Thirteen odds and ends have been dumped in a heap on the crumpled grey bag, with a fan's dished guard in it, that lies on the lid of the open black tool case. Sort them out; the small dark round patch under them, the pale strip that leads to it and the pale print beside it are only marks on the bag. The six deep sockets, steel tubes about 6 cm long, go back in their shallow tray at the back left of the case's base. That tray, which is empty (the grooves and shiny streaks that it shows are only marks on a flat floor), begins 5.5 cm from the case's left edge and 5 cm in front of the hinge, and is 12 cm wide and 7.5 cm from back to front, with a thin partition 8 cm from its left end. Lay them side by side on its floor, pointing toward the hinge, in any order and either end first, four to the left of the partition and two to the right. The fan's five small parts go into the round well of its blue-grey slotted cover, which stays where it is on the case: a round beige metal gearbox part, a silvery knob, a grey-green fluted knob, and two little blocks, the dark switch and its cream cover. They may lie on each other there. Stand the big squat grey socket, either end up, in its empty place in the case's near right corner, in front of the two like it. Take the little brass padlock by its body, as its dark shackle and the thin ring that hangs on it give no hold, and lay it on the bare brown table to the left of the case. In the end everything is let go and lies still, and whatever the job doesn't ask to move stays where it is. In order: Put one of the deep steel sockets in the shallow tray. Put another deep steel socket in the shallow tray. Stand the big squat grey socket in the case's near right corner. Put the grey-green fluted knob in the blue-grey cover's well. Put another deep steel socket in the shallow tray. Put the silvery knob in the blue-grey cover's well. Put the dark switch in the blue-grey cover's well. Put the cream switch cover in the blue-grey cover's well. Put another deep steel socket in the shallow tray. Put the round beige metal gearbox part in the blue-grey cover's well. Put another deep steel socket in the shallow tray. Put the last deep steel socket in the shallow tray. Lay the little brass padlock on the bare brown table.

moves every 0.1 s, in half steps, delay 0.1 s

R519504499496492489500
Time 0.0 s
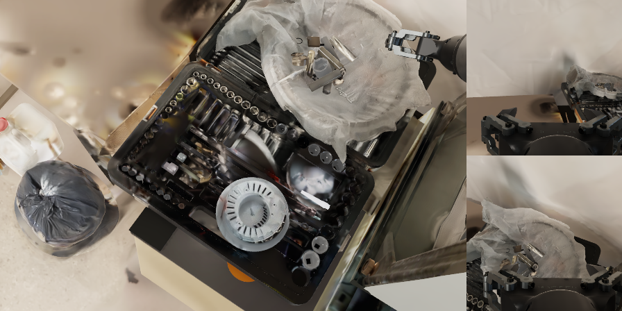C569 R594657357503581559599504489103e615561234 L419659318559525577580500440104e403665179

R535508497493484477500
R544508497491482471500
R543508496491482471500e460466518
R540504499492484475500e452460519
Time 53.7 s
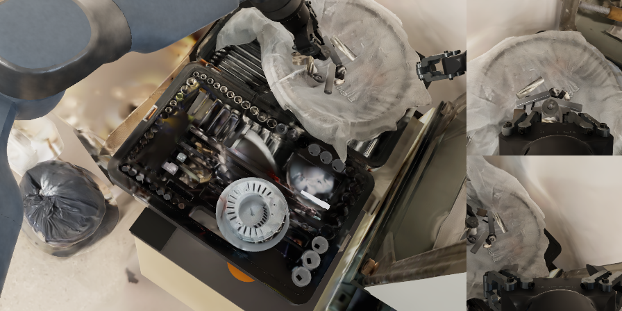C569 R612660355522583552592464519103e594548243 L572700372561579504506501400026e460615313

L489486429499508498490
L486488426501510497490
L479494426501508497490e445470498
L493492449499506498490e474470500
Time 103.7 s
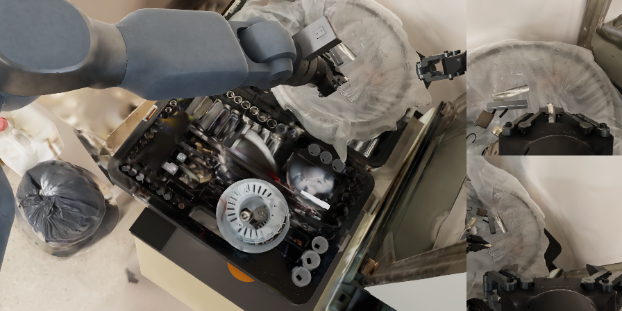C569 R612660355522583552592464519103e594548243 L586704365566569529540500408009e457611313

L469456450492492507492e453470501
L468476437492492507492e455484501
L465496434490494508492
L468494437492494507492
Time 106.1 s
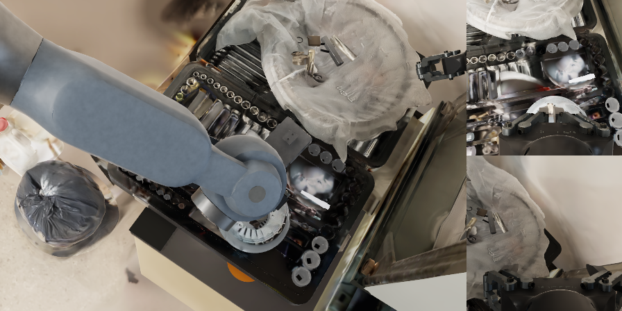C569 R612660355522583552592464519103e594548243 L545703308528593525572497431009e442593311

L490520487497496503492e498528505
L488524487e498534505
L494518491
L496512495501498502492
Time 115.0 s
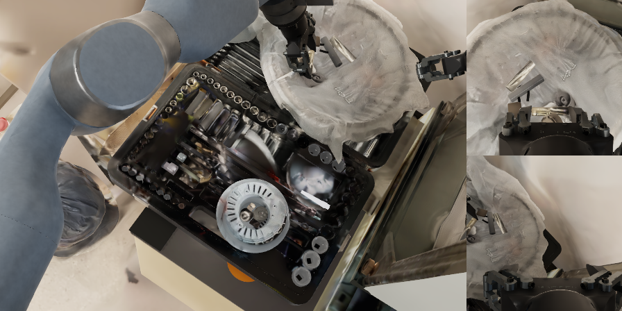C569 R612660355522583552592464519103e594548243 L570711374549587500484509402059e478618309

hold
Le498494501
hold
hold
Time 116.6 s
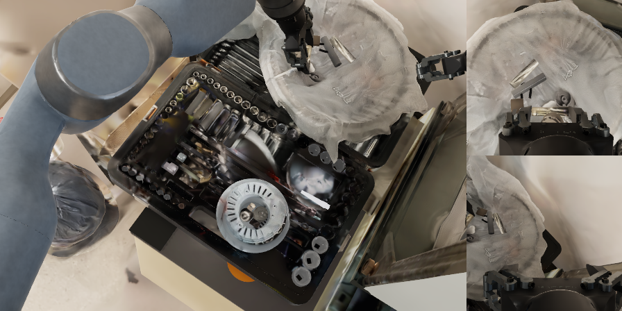C569 R612660355522583552592464519103e594548243 L567705374547588499485507401059e473613310

L479380474507512508490
L467390461506514510490
L453408448505516517490
L449414443506518519490
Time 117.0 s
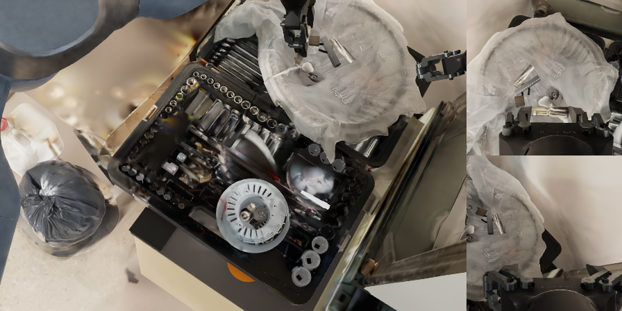C569 R612660355522583552592464519103e594548243 L557683369538592500477509403059e462596311

L448448445507518519490
L448478450507518519490
L455494451503518518490
L461508455502516516490
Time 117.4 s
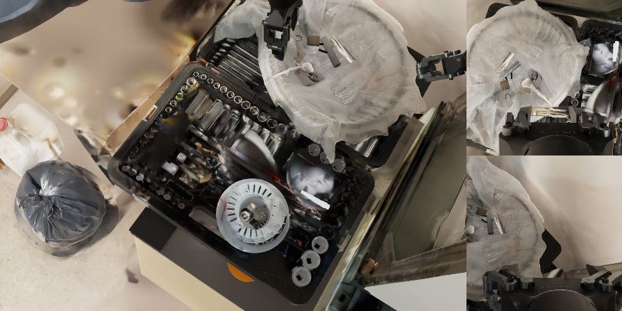C569 R612660355522583552592464519103e594548243 L544678360524597500465509407059e455585310

L461524462504514516490
L458534459504514516490
L464540463503512512490
L470546469502510510490
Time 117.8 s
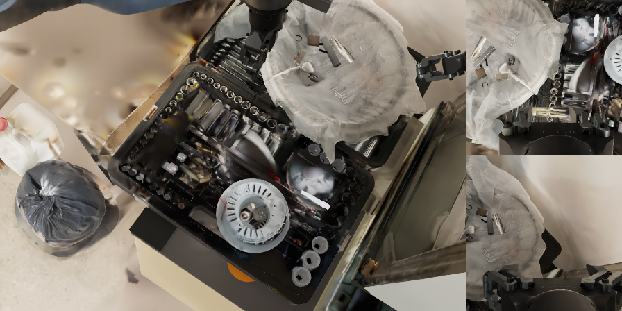C569 R612660355522583552592464519103e594548243 L535684354515599501458507410059e452582309

L471554471500510511490
L484536476499508507490
L487538479500508504490
L484548483502508506490
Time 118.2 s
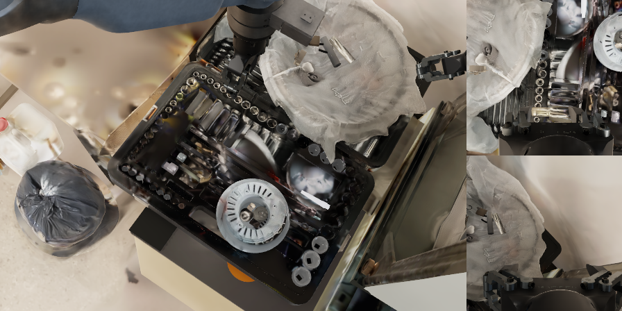C569 R612660355522583552592464519103e594548243 L529694350508600501453505412059e451584310

L479560474499508507490
L487542479500506504490
L496532489501504502490e511502500
L499530492501504502490e515502500
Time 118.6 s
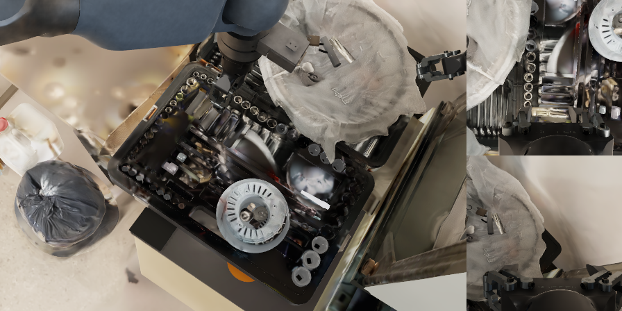C569 R612660355522583552592464519103e594548243 L524704347504600501450503413059e451587311

L499528492500506504490
L503522490
L503516492
L503512497
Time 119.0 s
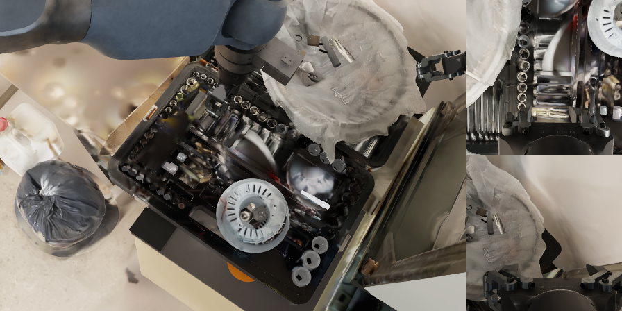C569 R612660355522583552592464519103e594548243 L523711346501600501448501414059e453589311

L502510495500502500490
L504508494
L507508495501504502490
L505508496
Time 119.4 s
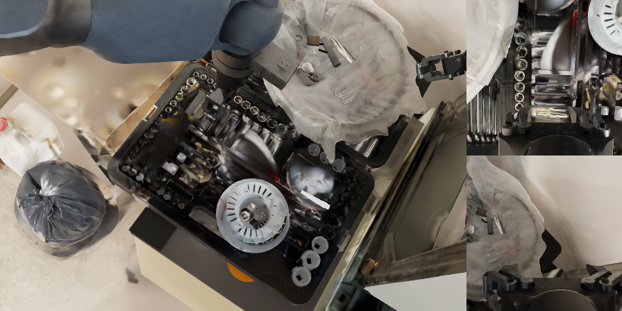C569 R612660355522583552592464519103e594548243 L522713346500600501448501415059e453590311

L505508496
L506502498
L506498498
L506494500
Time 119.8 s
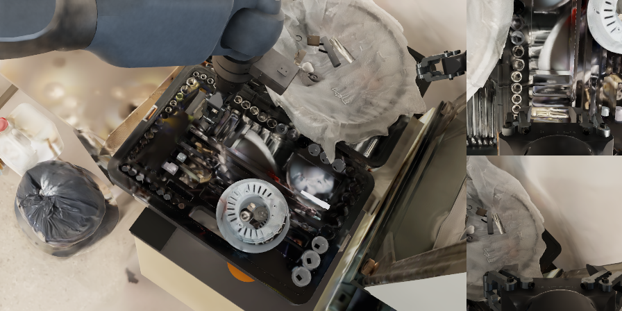C569 R612660355522583552592464519103e594548243 L522715345499600501447501415059e454591311

L508494499
L508496499
L508496499
L506496500
L506496500
L504496500
L504498499
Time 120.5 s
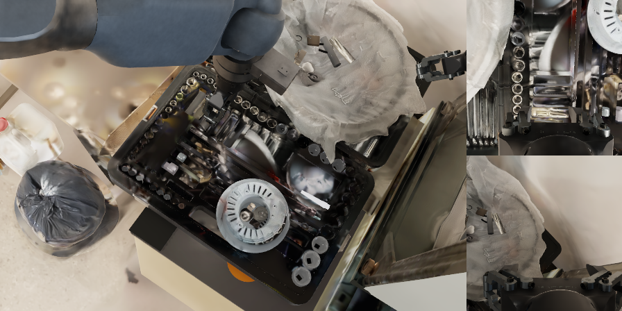C569 R612660355522583552592464519103e594548243 L522715345500600501447501415059e454591311

hold
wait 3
L503510497
L505520496
L502528495
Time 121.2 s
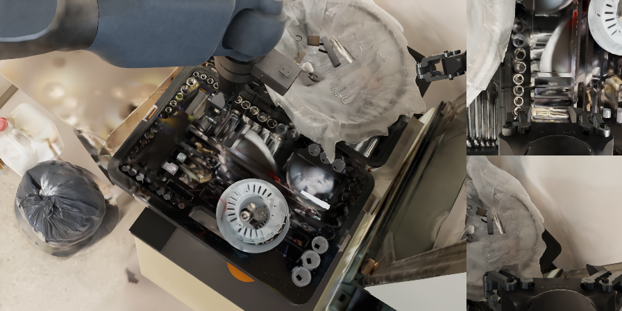C569 R612660355522583552592464519103e594548243 L523716345500600502446501416059e455591311

L499528498
L496522501
L496518500
L496514501
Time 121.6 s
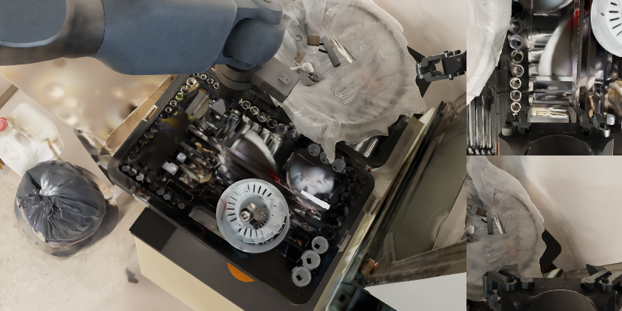C569 R612660355522583552592464519103e594548243 L524719345500600501447501415059e456594312

L496514501
L496510500500500500514
L496506500
L496502500
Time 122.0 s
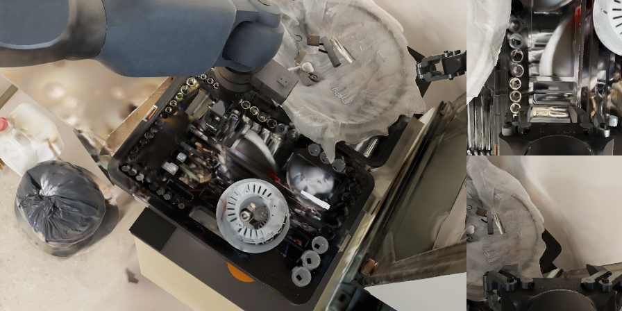C569 R612660355522583552592464519103e594548243 L524721345501600501447502415065e456595312

L496500500499500503493
L496494500499500503491
L496488501500500500493
L496474501
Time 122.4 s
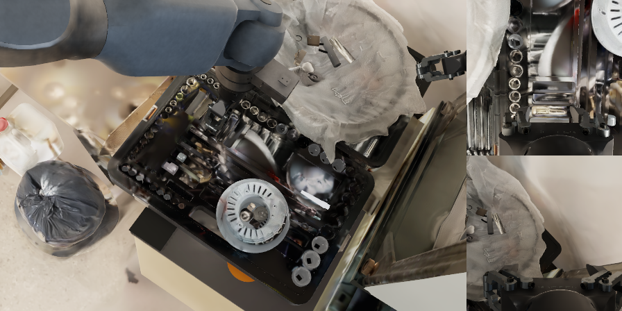C569 R612660355522583552592464519103e594548243 L524720345500600501447501415063e456593312

L496462500
L501452502
L499450503501498497500
L512434514501496493500
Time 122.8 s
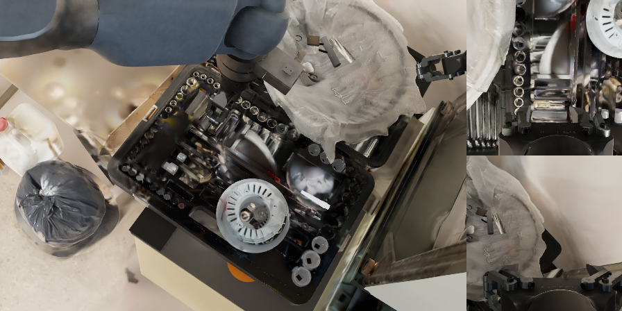C569 R612660355522583552592464519103e594548243 L524712345501600501447502415062e454589311

L524420527500494489500
L539414545502492484491
L541420555503490481491
L547434559502488478488
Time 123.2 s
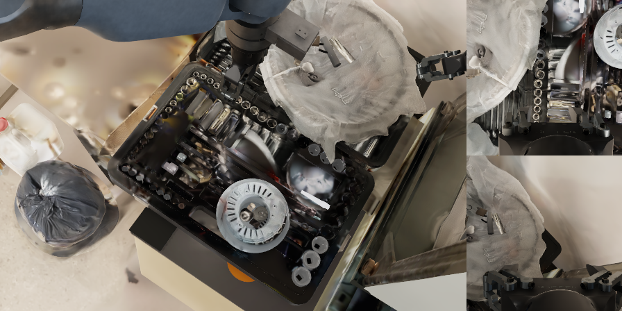C569 R612660355522583552592464519103e594548243 L532694352512599503452508413055e452584310

L551444564501486476492
L547470563499486477494
L545492559498488479500
L536504546498490484500
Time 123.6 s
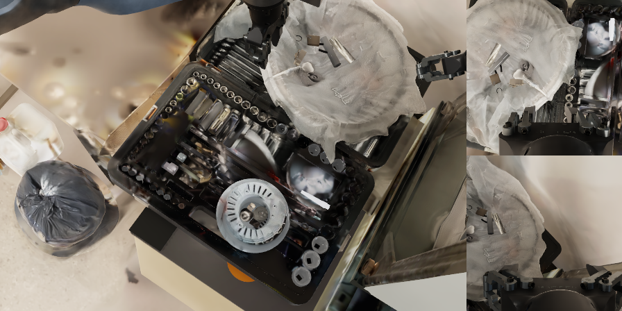C569 R612660355522583552592464519103e594548243 L543686364528596504461515409047e452587310

L537516543500490485500
L538528545500490485500
L534536536499492486500
L516522524499496492500
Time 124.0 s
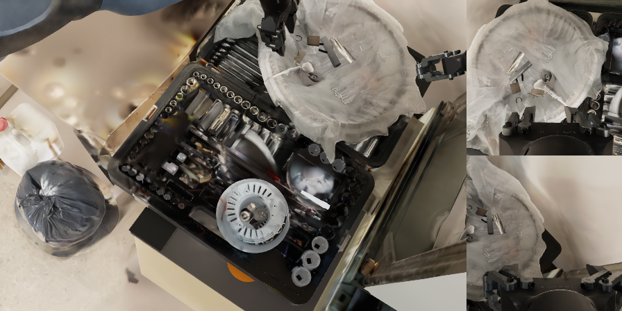C569 R612660355522583552592464519103e594548243 L552690372539592506469519407046e456594312

L510520515499498496500
L515524511499498496500
L512532508499496496500e508538503
L508526510e503534503
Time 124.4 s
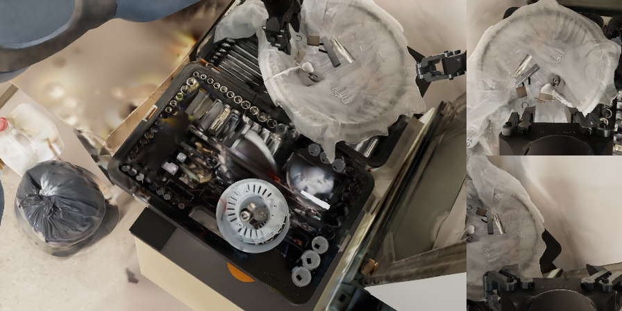C569 R612660355522583552592464519103e594548243 L555693374541591506470520407046e459599312

L507520506499498496500
L506516504
L504516505
L506514504
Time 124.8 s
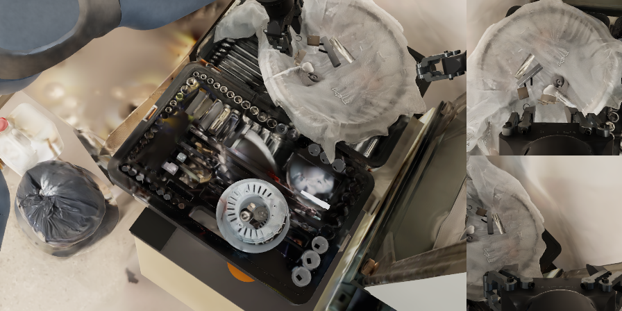C569 R612660355522583552592464519103e594548243 L557696376543590506471520406046e460603313

L503514503499498498500
L501514504
L501514502
L500508500
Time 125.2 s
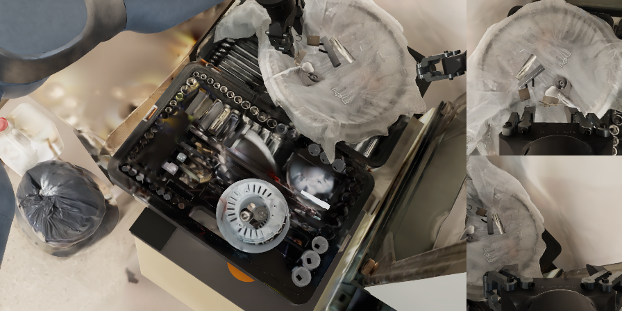C569 R612660355522583552592464519103e594548243 L558698376544590507472520406046e461605313

L497506499
L497504499
L497504499
L497504499
L497504499
L498504501
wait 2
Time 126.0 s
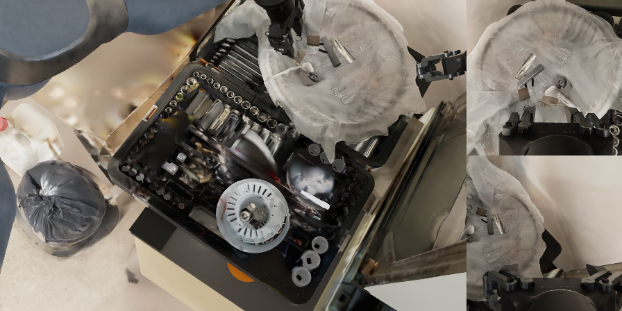C569 R612660355522583552592464519103e594548243 L558699376544590507472520406046e462606313

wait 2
L508518499499508503500
L517532500497516503500
L510528503497510503500
L501520513
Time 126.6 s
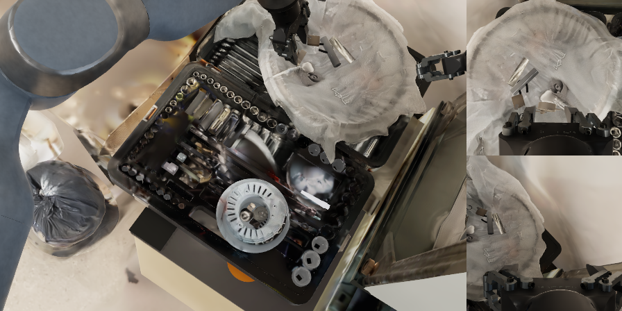C569 R612660355522583552592464519103e594548243 L561703375543590501465518408046e468609312

L503518512
L509522501
L504520500
L503516501
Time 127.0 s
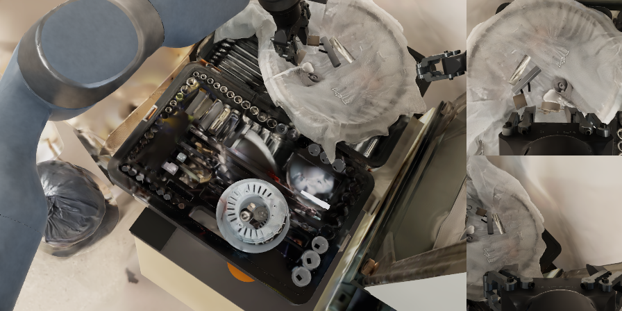C569 R612660355522583552592464519103e594548243 L562706376542591502465518408046e472613311

L502516499
L503516497
L503516497
L503516497
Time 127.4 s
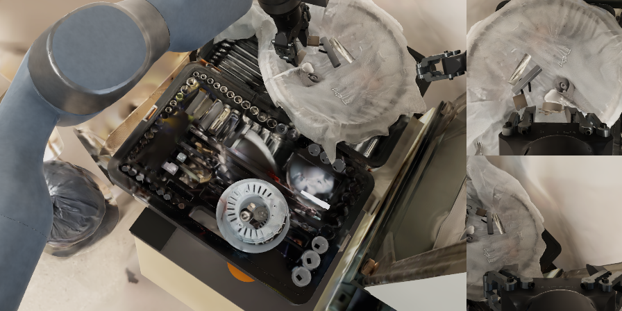C569 R612660355522583552592464519103e594548243 L563708377543590502465519408046e474614310

L501512497498502501476
L499510496498500501476
L498506501501498502483e494510500
L496502501501500502491
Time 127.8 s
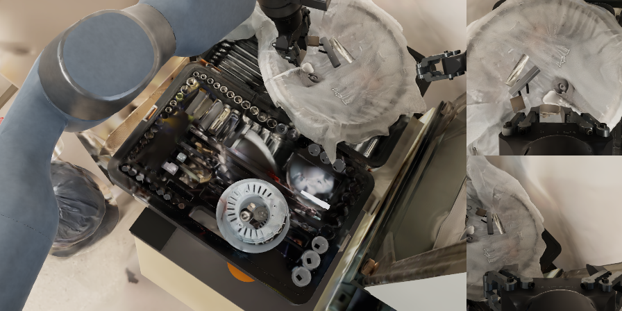C569 R612660355522583552592464519103e594548243 L563710376542591502465518408031e476616310

L501500497499500498491
L499502498500500500491
hold
hold
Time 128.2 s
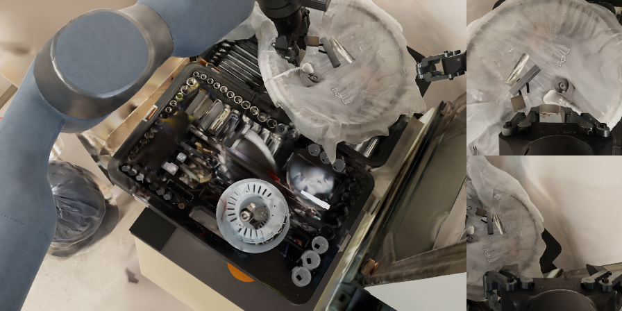C569 R612660355522583552592464519103e594548243 L563710376542591502465518408031e475617310

hold
hold
hold
hold
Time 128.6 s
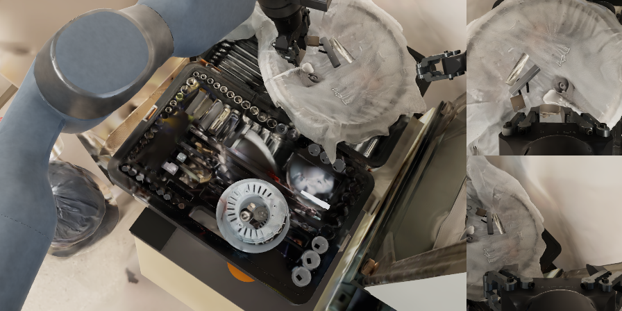C569 R612660355522583552592464519103e594548243 L563710376542591502465518408031e475616310

L500494500
L500486500
L501472502502502499490
L503458503504504499490
L501442491511510500490
